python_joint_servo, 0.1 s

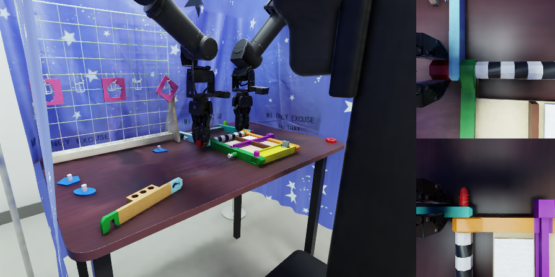R joints 77 -155 -34 -89 15 -23 33, 395 -157 25, -4 0 -100, 0 100 0, 17. L joints 85 160 54 -104 74 57 -5, 355 97 26, 0 1 -100, -100 -1 0, 32. Camera -332 594 281, 76 -59 -27, -61 -79 -1
right.servo_j([1.350, -2.705, -0.596, -1.556, 0.256, -0.406, 0.573])
right.gripper.move(0.017)
left.servo_j([1.479, 2.793, 0.948, -1.815, 1.295, 0.998, -0.088])
left.gripper.move(0.032)

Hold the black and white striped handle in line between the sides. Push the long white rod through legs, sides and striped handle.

right.servo_j([1.349, -2.707, -0.594, -1.554, 0.254, -0.407, 0.571])
right.gripper.move(0.030)
left.servo_j([1.479, 2.793, 0.952, -1.816, 1.295, 0.990, -0.088])
left.gripper.move(0.046)
